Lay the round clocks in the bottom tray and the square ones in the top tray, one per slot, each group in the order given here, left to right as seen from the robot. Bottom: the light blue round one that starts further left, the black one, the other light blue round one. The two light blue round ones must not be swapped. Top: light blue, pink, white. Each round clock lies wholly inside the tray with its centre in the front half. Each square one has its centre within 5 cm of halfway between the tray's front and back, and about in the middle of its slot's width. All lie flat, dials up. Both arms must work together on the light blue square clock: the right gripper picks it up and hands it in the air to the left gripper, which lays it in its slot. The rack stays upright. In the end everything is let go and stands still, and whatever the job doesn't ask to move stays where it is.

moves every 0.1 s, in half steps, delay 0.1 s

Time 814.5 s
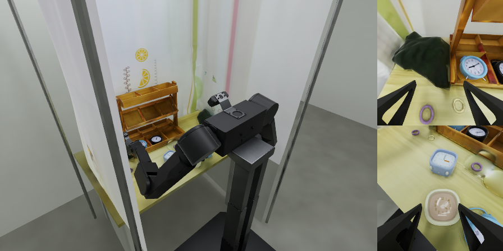C534 R509746519430571512518501598074e618702526 L403735524450561561577500563097e453704422

R444376537511516530500
R434380533511518533500
R428380528509518532500
R431380533511520530500
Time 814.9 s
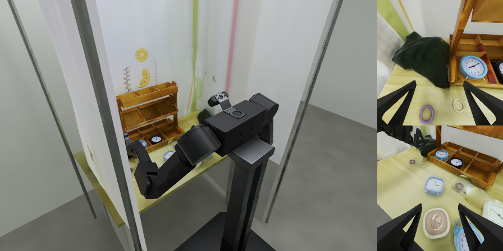C534 R500724527423558526531499595074e612704526 L403735524450561561577500563097e453704422

R433380535512520529500
R434382530510520525500
R436382532510520522500
R436382532510518522500
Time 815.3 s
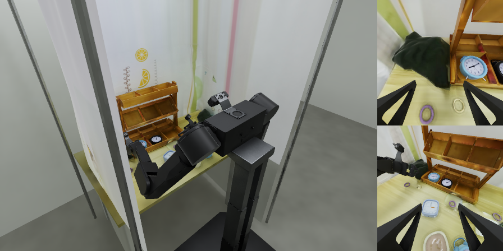C534 R489707533421545541544497590074e599708526 L403735524450561561577500563097e453704422

R437388536510520516500
R439396540508522512500
R436396540508520512500
R439398540506522508500
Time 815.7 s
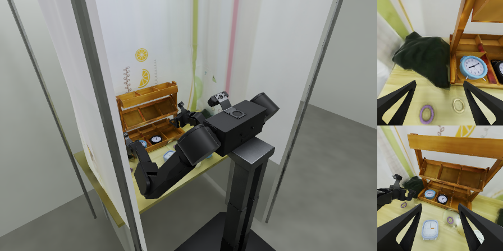C534 R476683539424533556558496581074e575706528 L403735524450561561577500563097e453704422

R439400543505522504500
R436398540505522504500
R440404551502520501500
R436414558496516499500
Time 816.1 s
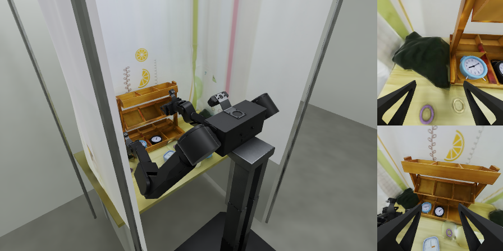C534 R466667545432529567569495572074e556698531 L403735524450561561577500563097e453704422

R439422577493512496500
R439428582491508495500
R444444592489508491500
R443456593485504490500
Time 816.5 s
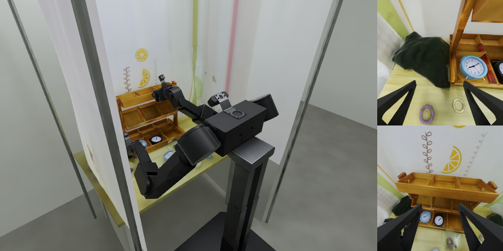C534 R453652557437533570574496568074e541684536 L403735524450561561577500563097e453704422

R443474593485504490500
R447486595484506491500
R448506587481504489500e470420516
R452512586482504487500e471416515
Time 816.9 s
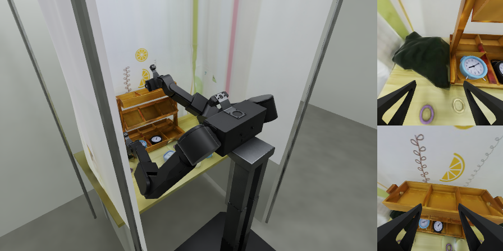C534 R440646575440545566573498568074e532667540 L403735524450561561577500563097e453704422

R462516581486506485500
R462530565482504487500
R475540542482502490500
R491540532484504491500
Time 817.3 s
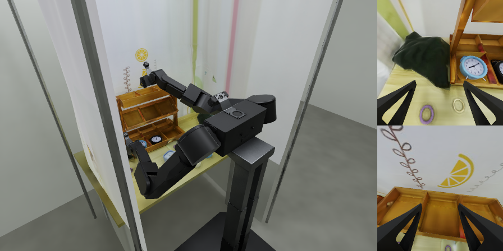C534 R431649587444554563574497568074e527654541 L403735524450561561577500563097e453704422

R498522517490502496500
R499504507
R497486500
R496484499
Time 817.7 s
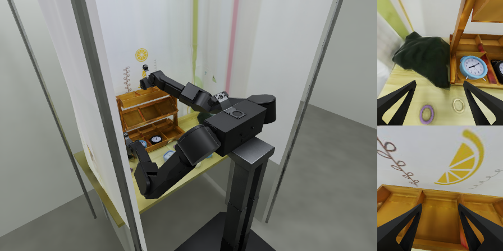C534 R431656591449561560575497566074e525651540 L403735524450561561577500563097e453704422

R497486500
R497488497
R497488497
R497488497
R497488497
R497488497
R497488497
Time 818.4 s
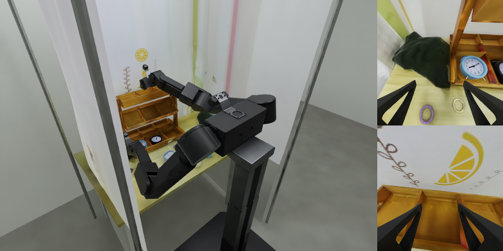C534 R431655591449561560575497566075e525651540 L403735524450561561577500563097e453704422

R498488499
R498490499
R498494499
hold
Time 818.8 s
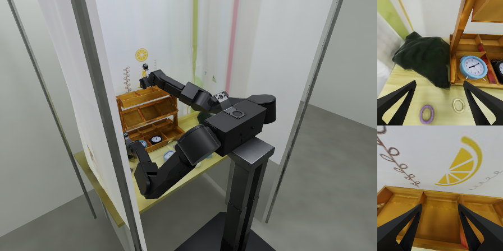C534 R430655591448561560575499567075e525651540 L403735524450561561577500563097e453704422

R500496500
R500496500
R500496500
hold
R500496500
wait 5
R508494488506500505508
R517490475509500511508
R535492454520500517519
R555502449523504520515
R566508430520500517512
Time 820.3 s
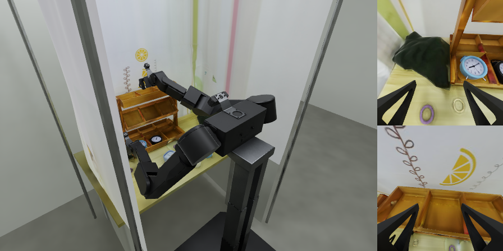C534 R431650585443553563575501567087e526657540 L403735524450561561577500563097e453704422

R568502413518498513505e557570510
R568496406516496512500e553554512
R570500410518498507500
R569512409513498509500
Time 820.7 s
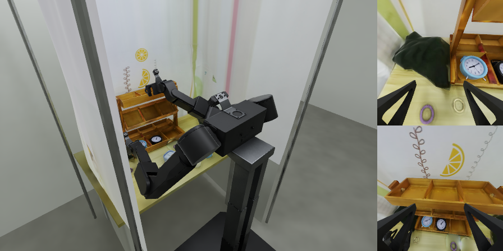C534 R444651569439541568575502566099e536672541 L403735524450561561577500563097e453704422

R567522405510496506500
R571542418509492505500
R572556430507488504500
R575588451504486498500
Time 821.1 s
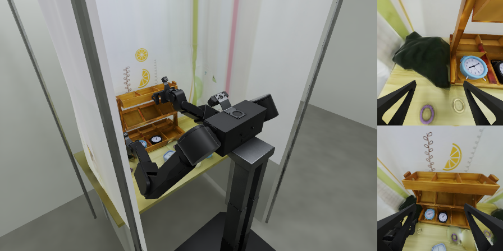C534 R456653551436533569574503568099e542682538 L403735524450561561577500563097e453704422

R568600461503482497500
R567608468498482493500
R569606470498482493500
R566602467497480492500
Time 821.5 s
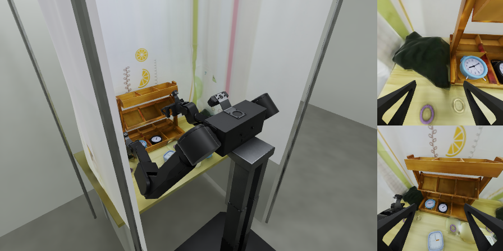C534 R469669543428532562566502575099e560696536 L403735524450561561577500563097e453704422

R569606470496482489500
R569606470495482488500
R567608468495482485500
R569606470494482482500
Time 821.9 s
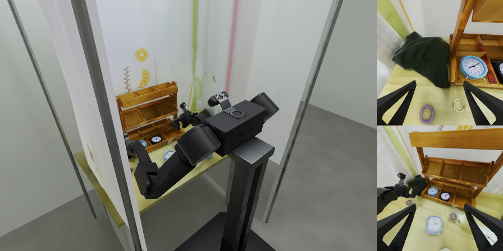C534 R481690536421537549554503584099e582703533 L403735524450561561577500563097e453704422

R567606468493482481500
R570606471493482478500
R570610468493482475500
R572606469494482473500
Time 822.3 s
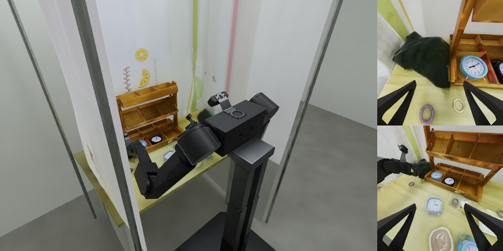C534 R492708529420548536542502591099e600703531 L403735524450561561577500563097e453704422

R571610467491482471500
R572612472492482469500
R572616475493482468500
R564618484496486468500
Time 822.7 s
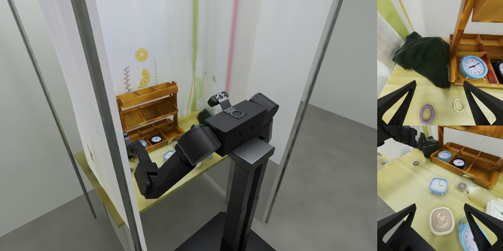C534 R502725522424562521528502596099e612700531 L403735524450561561577500563097e453704422

R553614488496490470500
R527594497497496482500
R513578506499500489500
R509552505499500492500
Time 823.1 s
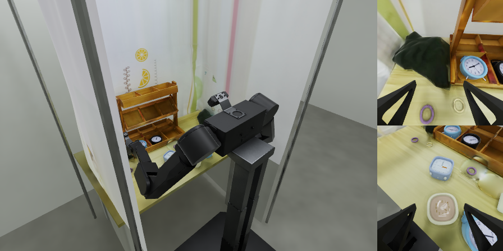C534 R508741520431571515522501598099e615698532 L403735524450561561577500563097e453704422

R508532497500500494500
R505516494
R507516492
R507516492
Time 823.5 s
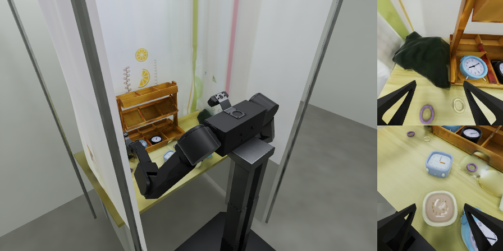C534 R508744521432572515522500598099e614699531 L403735524450561561577500563097e453704422

R507516492
R507516492
R507516492
R505514494
R504510495
R501506498
R501504498
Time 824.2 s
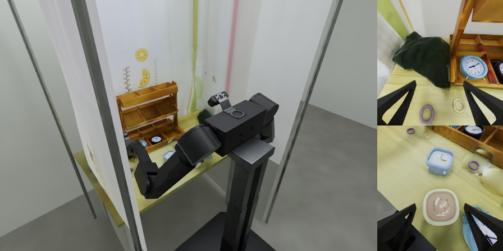C534 R509746520433573515522501598099e614699531 L403735524450561561577500563097e453704422

R503504500
R501504498
R503504500
R501504498
R501504498
R501504498
R503504500
R503504500
R502506501500496497500
R502506501500492497500
R499510510501494498500
R498512517503496500500
R496520517
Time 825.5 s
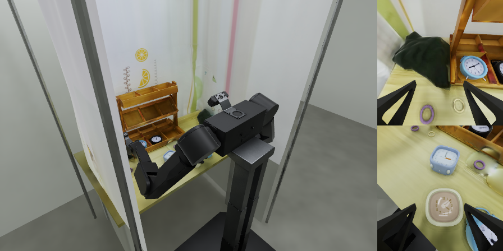C534 R508747518432573511517501598099e614699531 L403735524450561561577500563097e453704422

R495526515
R491528513
R485526508
R486524507
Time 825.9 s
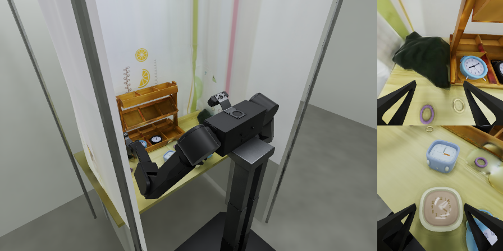C534 R508752520433573511517500599099e613699531 L403735524450561561577500563097e453704422

R491528508
R492514509
R493504508
R495496506
